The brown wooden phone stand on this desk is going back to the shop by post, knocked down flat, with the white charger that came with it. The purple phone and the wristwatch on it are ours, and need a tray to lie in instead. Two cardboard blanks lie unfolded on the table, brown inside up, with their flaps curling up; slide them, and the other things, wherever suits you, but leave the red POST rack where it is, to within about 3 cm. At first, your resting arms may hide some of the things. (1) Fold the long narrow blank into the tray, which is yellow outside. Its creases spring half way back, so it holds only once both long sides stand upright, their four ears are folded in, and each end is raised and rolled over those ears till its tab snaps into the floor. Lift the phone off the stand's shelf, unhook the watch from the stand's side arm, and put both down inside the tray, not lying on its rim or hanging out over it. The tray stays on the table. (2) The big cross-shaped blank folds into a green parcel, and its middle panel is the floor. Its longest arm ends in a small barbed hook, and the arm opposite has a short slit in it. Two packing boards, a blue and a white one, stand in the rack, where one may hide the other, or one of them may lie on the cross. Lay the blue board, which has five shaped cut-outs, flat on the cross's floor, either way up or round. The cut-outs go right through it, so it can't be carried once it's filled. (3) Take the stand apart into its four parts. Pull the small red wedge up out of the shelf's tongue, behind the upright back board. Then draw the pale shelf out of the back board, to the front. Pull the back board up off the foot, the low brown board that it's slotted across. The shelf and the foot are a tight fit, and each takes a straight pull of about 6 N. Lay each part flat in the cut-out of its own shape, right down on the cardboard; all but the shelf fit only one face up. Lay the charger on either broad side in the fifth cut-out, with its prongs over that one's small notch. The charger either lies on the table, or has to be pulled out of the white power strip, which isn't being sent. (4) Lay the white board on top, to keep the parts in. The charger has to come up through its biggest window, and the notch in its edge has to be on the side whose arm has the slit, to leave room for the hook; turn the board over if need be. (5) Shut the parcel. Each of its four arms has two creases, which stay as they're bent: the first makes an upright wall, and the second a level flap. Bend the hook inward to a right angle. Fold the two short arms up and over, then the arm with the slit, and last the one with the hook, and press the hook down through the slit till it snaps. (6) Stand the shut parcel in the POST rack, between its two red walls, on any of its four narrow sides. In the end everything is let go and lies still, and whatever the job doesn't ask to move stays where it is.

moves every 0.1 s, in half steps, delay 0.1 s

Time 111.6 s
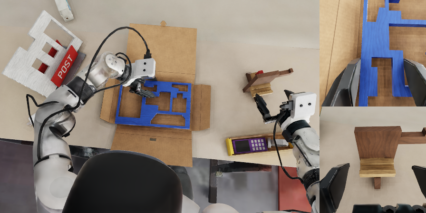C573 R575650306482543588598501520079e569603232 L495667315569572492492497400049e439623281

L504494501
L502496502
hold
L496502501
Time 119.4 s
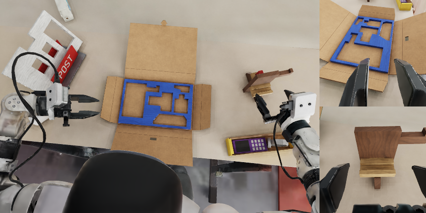C573 R575650306482543588598501520079e569603232 L458646294593536511511500401029e411626243

L497506492
L499506494
L499502496
hold
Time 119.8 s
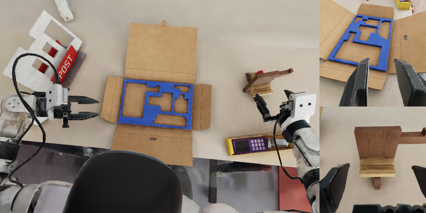C573 R575650306482543588598501520079e569603232 L457646293592537510511499401029e411626243

hold
hold
hold
R492512528
R484524553
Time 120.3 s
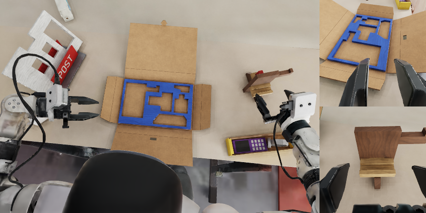C573 R574650307481543588598501520079e569604233 L457646293592537510511498401029e411626243

R488518549
R497510541
R500510538502500498500
R494510535
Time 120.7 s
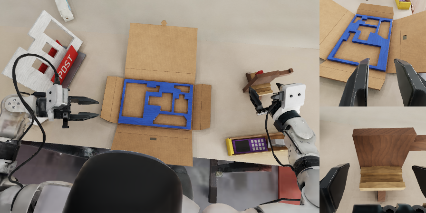C573 R572655314481544588598501521079e568608238 L457646293592537510511499401029e411626243

R502502524
R502494514e500510500
R497494509e499508496
R497492507502498500460
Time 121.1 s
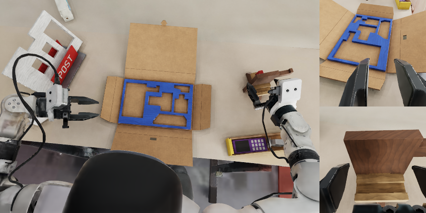C573 R572656317481544588598501520079e567611241 L457646293592537510511499401029e411626243

R495492507502498500460
R497496505500500500474
R497496505500500500477
R497496505502500500477
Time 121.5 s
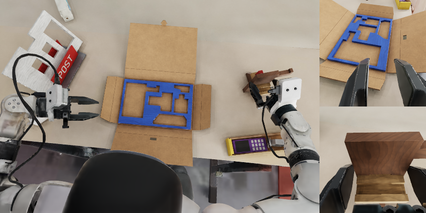C573 R572656318481544588598501521064e567611241 L457646293592537510511499401029e411626243

R496496503502498500477
R496496503
R498496502
hold
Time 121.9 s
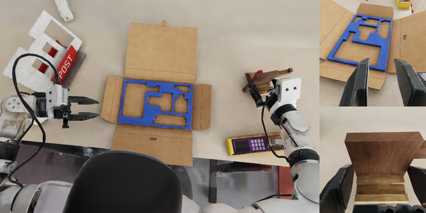C573 R572656318481544588598501521064e567611241 L457646293592537510511499401029e411626243

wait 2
R502472502
R500444502
R493432497
R487438494496496501490
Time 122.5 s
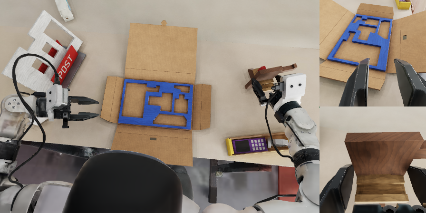C573 R572649319480542589598500522064e567608240 L457646293592537510511499401029e411626243

R461460486496482501490
R438478482496472501490
R419494477498462502490
R413498478498460502490
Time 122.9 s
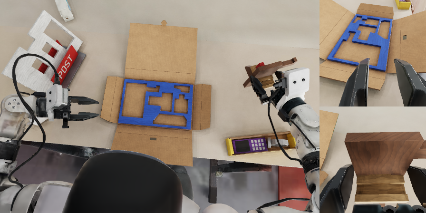C573 R565642316471544585595500532064e568602237 L457646293592537510511499401029e411626243

R437496484500470500490
R438498482500470500490e503506491
R430496479502466500490e501508494
R439494484502470502490
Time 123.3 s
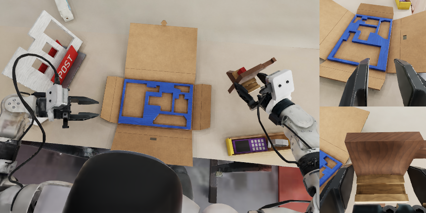C573 R554642313455544578587501549064e568602236 L457646293592537510511498401029e411626243

R431490485502468502490
R426498482500464500490
R434498482500470500490
R432498481500468502490
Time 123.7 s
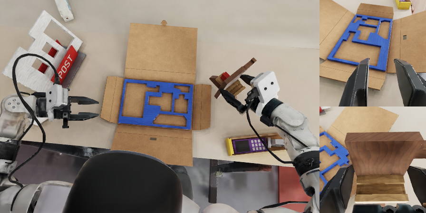C573 R542642310441543568576500565064e568603236 L457646293592537510511498401029e411626243

R425498478500466502490
R436498482500470502490
R434498480500468500490
R427498477500464500490
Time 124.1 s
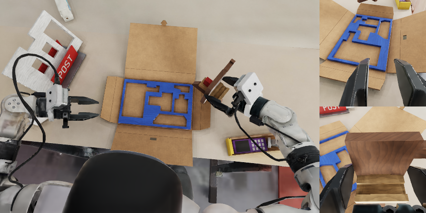C573 R531642307430543557563500578064e568604238 L457646293592537510511498401029e411626243

R434498480498470500490
R434500478498470500490
R427500477498466500490
R436500480500468502490
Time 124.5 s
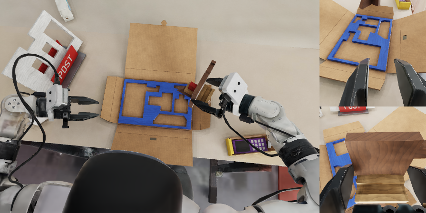C573 R520641304421543543547500588064e567605242 L457646293592537510511498401029e411626243

R438500478498468502490
R431500477498466500490
R440498481500472500490
R440502479498470500490e486520527
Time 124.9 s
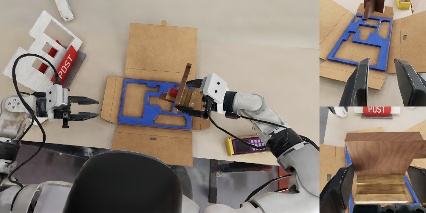C573 R509641301413542526529500596064e564607247 L457646293592537510511498401029e411626243

R433502476498466500490e479524534
R438498480500470502490
R444500483500472498490
R438500480500468500490
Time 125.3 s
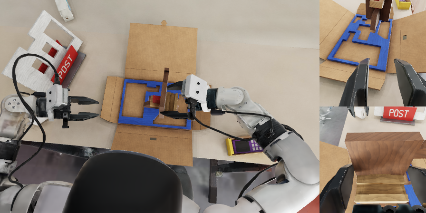C573 R498642297410543510511501599064e561610253 L457646293592537510511498401029e411626243

R440500481500470500490
R459518486498480498490
R472530488498486498490
R478526489500488500490
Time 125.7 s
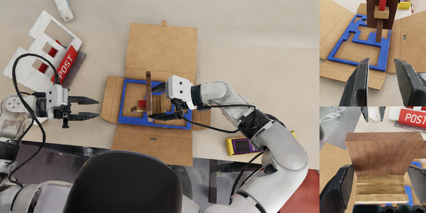C573 R489643295410543496496500600064e557613259 L457646293592537510511498401029e411626243

R489526492500494500490
R495526495
R495526495
R495520495
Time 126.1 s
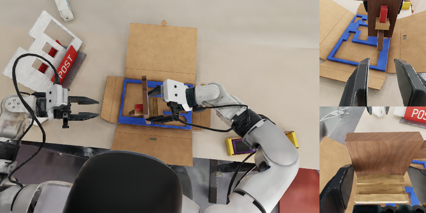C573 R488648294410544493492500600064e554615260 L457646293592537510511498401029e411626243

R495516495
R495514495
R495516495
R495516495
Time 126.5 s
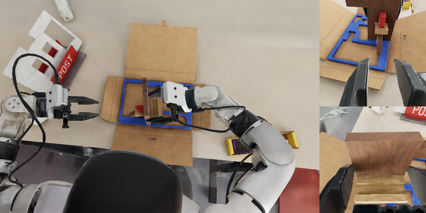C573 R488651294410544493493500600064e554617260 L457646293592537510511498401029e411626243

R495512493
R495506493
R495502493
R495502495
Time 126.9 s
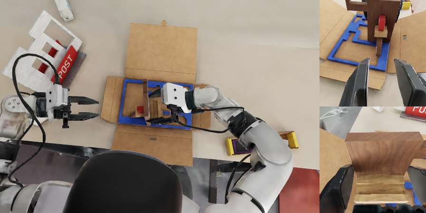C573 R488653295410544494493500600064e553618260 L457646293592537510511498401029e411626243

R495502493
R495500493
R495500495
R495498495
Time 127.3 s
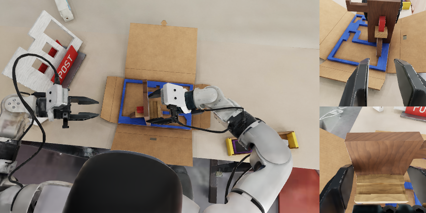C573 R488653294410543493493500600064e553619260 L457646293592537510511498401029e411626243

R497500496
hold
hold
hold
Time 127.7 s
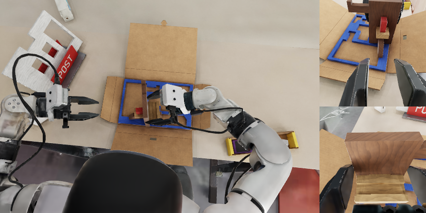C573 R487653294410543492492500600064e553619260 L457646293592537510511498401029e411626243

hold
L528500499501502508500
L552500497500502512500
L564502496498504514500
L542504495497502509500
L534504496497502509500
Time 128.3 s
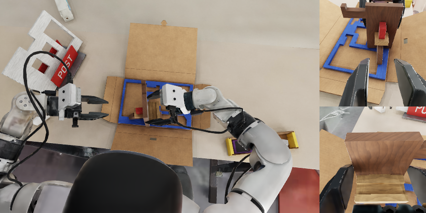C573 R487653294410543492492501600064e553619260 L465646293590543509510500400029e410624245

L532502497497502507500
L534500496499504506500
L528504495497502505500
L524504496499502504500
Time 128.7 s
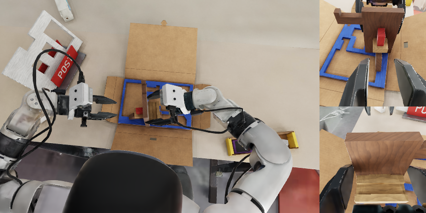C573 R487653294410543492492501600064e553619260 L470646293588547507508500400029e411623247

L520502497499502504500
L520502499
L518502499499500504500
L518502499
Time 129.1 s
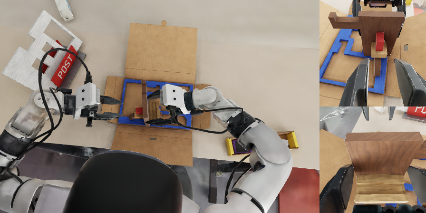C573 R487653294410543492492501600064e553619260 L473646292587549506508500400029e411623249

L514502498
L508500499
L504500499
hold
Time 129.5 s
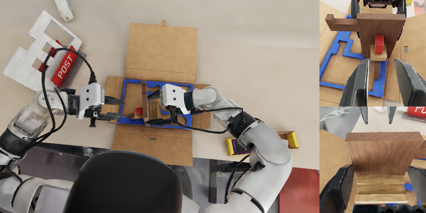C573 R487653294410543492492501600064e553619260 L475646292586550506508499400029e412623251

hold
L525512504
L548526506
L551534504
L540536499
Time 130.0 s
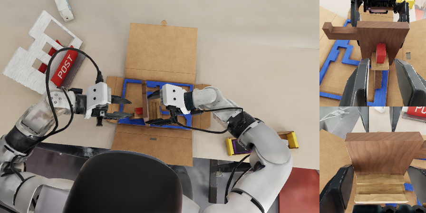C573 R487653294410543492492501600064e553619260 L480648293587548506507499400029e413626253

L524526498
L516516499
L506508501
L504504501
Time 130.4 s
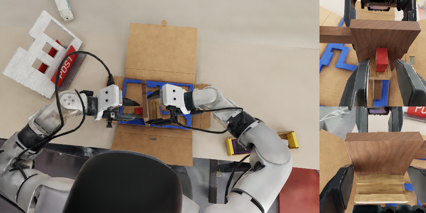C573 R487653294410543492492501600064e553619260 L484651293587549506508498400029e416629255

L502502502500500502485
L502502502502500502485
L502502502502500502492
hold
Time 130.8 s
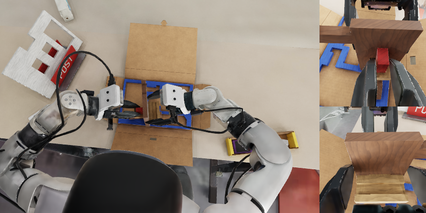C573 R487653294410543492492501600064e553619260 L484652293586550506508498400015e416629256

hold
hold
L500498500500500500486
L500498500500500500486
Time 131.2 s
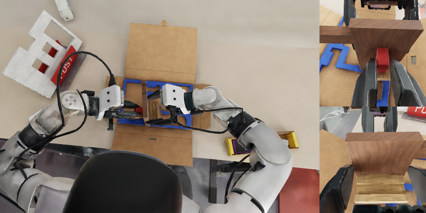C573 R487653294410543492492501600064e553619260 L485652293586550506508498400013e416629256

L500498500500500500490
L500498500500500500490
L500500500500500500490
L498484500
L498468500
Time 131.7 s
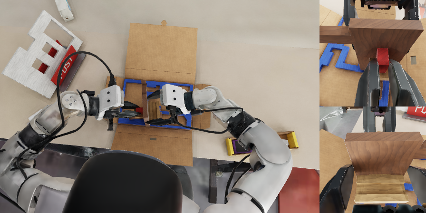C573 R487653294410543492492501600064e553619260 L485652293586551506508499400011e416629256

L496456501
L496454499
L496456499
L496454499
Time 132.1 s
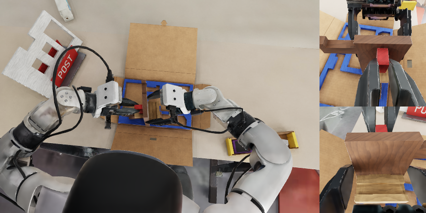C573 R487653294410543493492501600064e553619260 L484645293586551506507500400011e415626258

L498470500
L498486500
hold
hold
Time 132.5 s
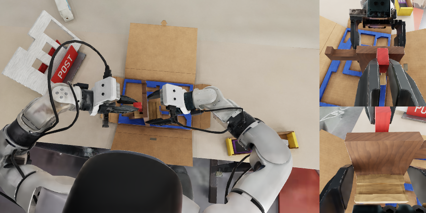C573 R487653294410543493492501600064e553619260 L484641293586551506507499400011e415623259

hold
L474496500
L451494498
R500500500500500500517 L452492502504500501490
R500500500500500502517 L467486507512500502490
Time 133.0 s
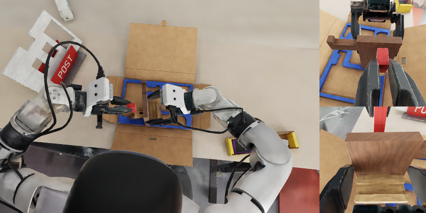C573 R487653294410543493492501600064e553619260 L479641292586551506508497400011e413622256

R521490503500500500514 L477490510517500505490
R539480504 L478496512520498509490
R552472506 L480498513527498514490
R550466508 L480498515531498517490
